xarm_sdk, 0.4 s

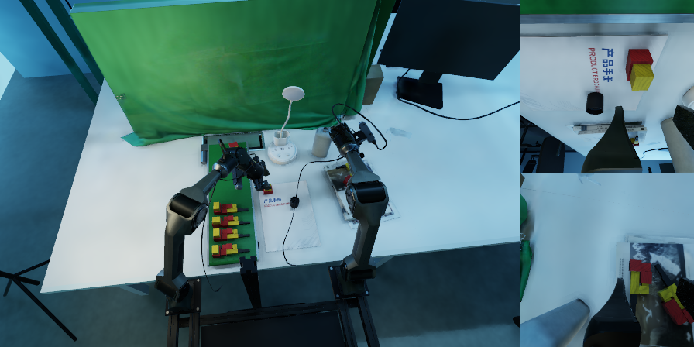R 446 -402 145, 21 -51 -83, -96 -25 -9, 60. L 372 -38 102, 1 -50 -87, 100 2 0, 57. Camera -173 15 1040, 53 -3 -85, -8 -100 -2
right.set_servo_cartesian([445.8, -401.7, 145.2, -174.0, -32.9, -78.8])
right.set_gripper_position(511)
left.set_servo_cartesian([372.4, -37.7, 101.9, 180.0, 29.8, 91.2])
left.set_gripper_position(489)

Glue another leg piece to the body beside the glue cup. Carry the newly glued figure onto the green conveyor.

right.set_servo_cartesian([441.3, -407.1, 142.5, -175.8, -32.9, -78.9])
right.set_gripper_position(513)
left.set_servo_cartesian([372.4, -37.7, 102.0, 179.9, 29.9, 91.0])
left.set_gripper_position(494)
